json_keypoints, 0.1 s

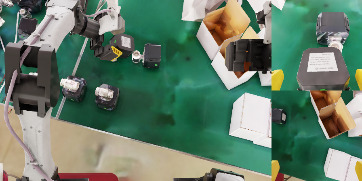R 279 -276 329, 50 -1 -87, 1 -100 2, 94. L 465 41 91, 4 -78 -63, -100 -1 -4, 91. Camera -11 4 864, 36 -2 -93, -1 -100 2
{"right": {"points": [218.7, -274.8, 433.4, 277.7, -218.9, 328.4, 279.3, -332.5, 330.4]}, "left": {"points": [460.3, 133.8, 166.2, 409.4, 39.9, 88.2, 520.3, 41.3, 93.1]}}

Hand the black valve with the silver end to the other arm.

{"right": {"points": [218.9, -274.7, 433.2, 277.9, -218.7, 328.1, 279.6, -332.6, 330.1]}, "left": {"points": [458.7, 120.1, 145.0, 406.1, 26.6, 67.5, 517.7, 30.9, 67.0]}}
